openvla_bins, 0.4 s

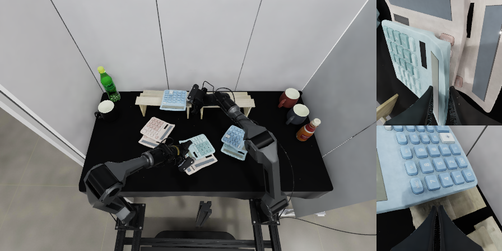R 12 -123 1056, -60 -4 80, 40 -88 26, 0. L -13 124 993, 37 7 92, -72 65 24, 16. Camera 985, -1 -50 -87

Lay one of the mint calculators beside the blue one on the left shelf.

128 128 128 128 128 128 0 128 119 112 127 128 128 0
